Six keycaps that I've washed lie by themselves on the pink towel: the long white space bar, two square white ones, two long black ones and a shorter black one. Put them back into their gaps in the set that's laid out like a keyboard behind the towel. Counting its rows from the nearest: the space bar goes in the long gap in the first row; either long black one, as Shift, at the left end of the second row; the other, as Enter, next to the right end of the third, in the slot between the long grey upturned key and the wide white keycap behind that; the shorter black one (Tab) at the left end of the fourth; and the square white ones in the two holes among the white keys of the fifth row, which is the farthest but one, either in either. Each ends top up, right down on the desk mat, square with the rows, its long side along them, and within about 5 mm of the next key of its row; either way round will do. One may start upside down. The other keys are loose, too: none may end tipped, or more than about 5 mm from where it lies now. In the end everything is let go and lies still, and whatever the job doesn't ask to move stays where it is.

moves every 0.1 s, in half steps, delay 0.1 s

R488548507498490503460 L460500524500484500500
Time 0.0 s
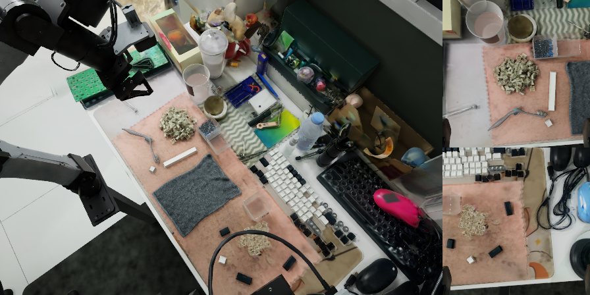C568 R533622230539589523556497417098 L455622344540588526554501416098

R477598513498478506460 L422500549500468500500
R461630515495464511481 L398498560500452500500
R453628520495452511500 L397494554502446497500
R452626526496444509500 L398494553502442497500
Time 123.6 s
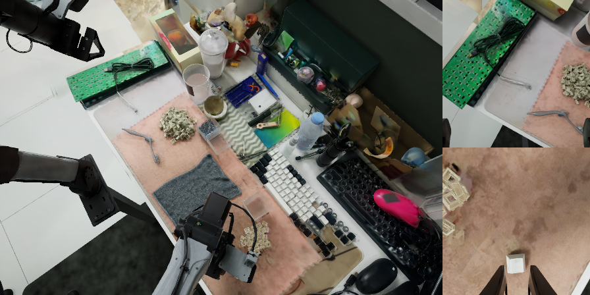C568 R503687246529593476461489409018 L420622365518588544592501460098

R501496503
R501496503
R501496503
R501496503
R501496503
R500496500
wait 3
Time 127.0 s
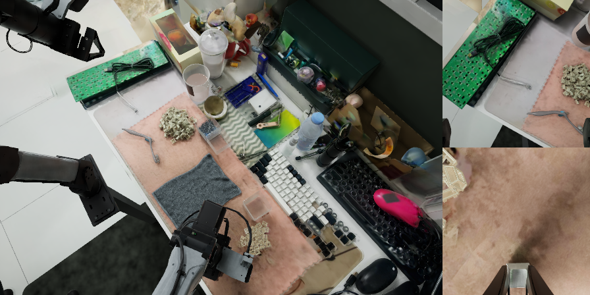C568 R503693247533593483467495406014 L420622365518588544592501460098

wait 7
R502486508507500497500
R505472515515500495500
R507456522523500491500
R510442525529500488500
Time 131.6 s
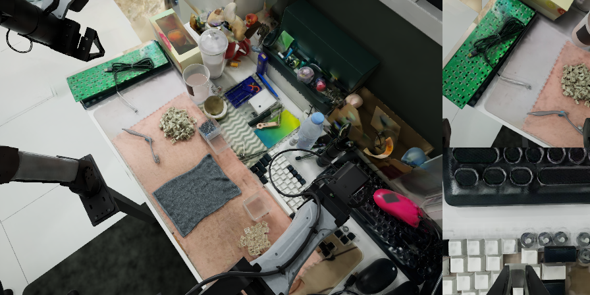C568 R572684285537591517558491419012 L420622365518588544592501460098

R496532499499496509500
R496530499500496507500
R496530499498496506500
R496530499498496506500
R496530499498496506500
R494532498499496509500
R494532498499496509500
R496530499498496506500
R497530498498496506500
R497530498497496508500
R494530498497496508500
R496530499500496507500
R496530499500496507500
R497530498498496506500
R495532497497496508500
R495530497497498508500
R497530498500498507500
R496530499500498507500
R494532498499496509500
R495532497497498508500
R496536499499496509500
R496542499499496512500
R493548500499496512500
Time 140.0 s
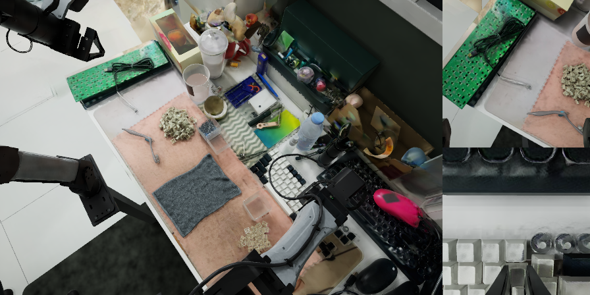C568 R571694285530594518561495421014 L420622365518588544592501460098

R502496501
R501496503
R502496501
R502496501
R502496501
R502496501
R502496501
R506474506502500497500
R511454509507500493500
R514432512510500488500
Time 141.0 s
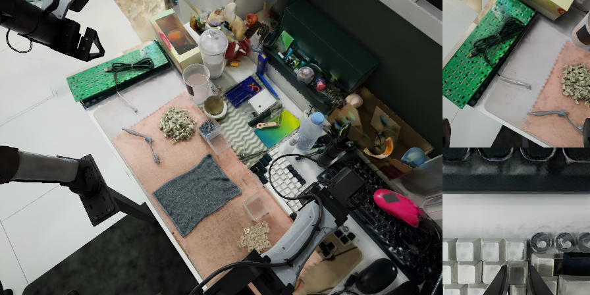C568 R571694285530594518561495421015 L420622365518588544592501460098

R517410514513500484500
R476390508514502486500
R433372499516504487500
R403370491516508487500
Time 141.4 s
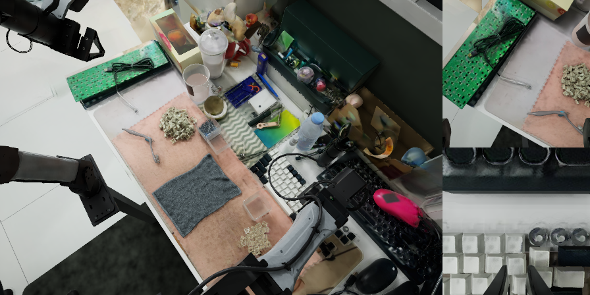C568 R569689284531593519561496421015 L420622365518588544592501460098

R391384498517508489500
R407412496512510493500
R426432492509510494500
R457456489505510496500
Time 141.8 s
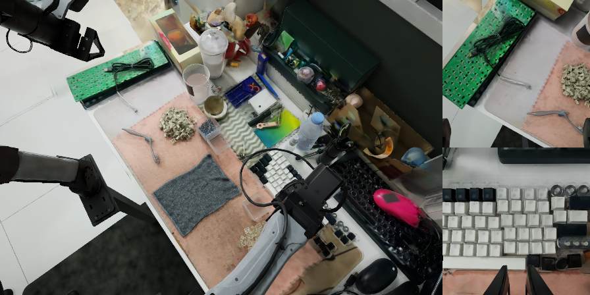C568 R553674283535591524560498420015 L420622365518588544592501460098

R476470489502508497500
R491476492502506497500
R492478494
R492476494
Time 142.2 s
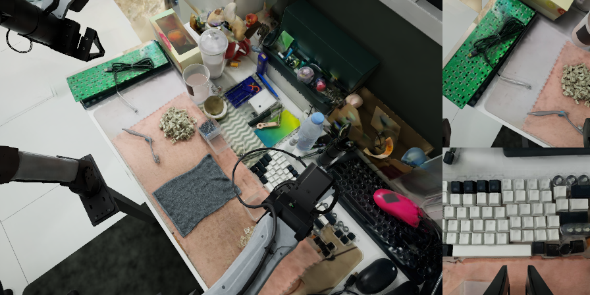C568 R550672283535590524559498419015 L420622365518588544592501460098

R492476494
R492476494
R492476494
R492476494
R494478498
R497484501
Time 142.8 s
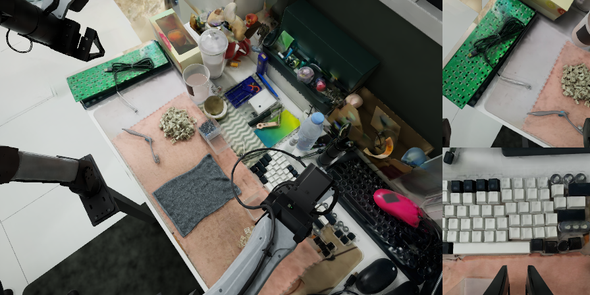C568 R549670282536590524558498418015 L420622365518588544592501460098

R497496501
hold
hold
hold
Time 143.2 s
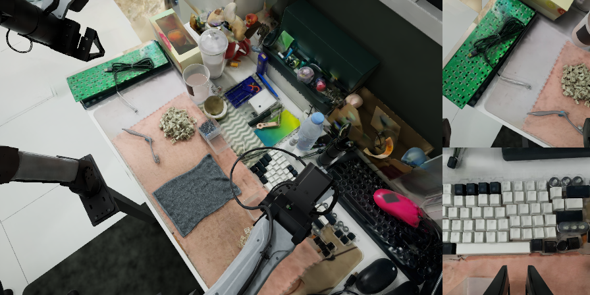C568 R549669282537590524557498418015 L420622365518588544592501460098

hold
hold
hold
hold
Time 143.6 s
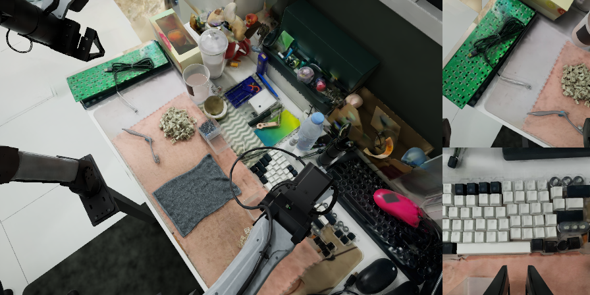C568 R549669282537590524557498418015 L420622365518588544592501460098

hold
hold
hold
hold
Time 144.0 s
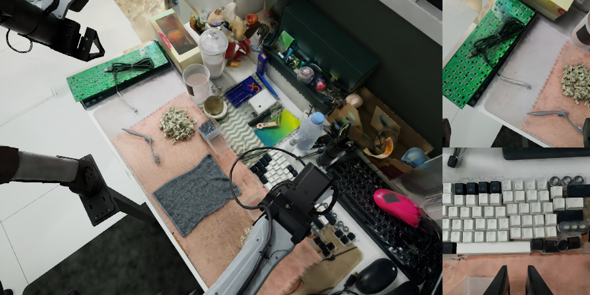C568 R549669282537590524557498418015 L420622365518588544592501460098

hold
hold
hold
hold
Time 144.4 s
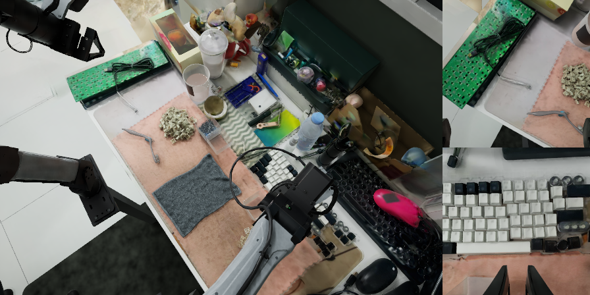C568 R549669282537590524557498418015 L420622365518588544592501460098

done
